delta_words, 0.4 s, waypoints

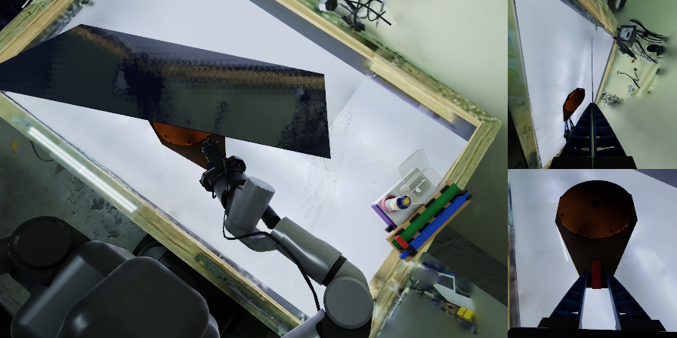R -75 904 204, -33 77 54, 85 0 53, 33. L -559 650 317, 50 59 63, 13 -78 62, 2. Camera 927, 4 98 20, 100 -4 0

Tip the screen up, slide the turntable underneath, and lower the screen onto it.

R right 20 up 23 near 27 ccw 1 open 2 L right 1 tipaway 0 close 2
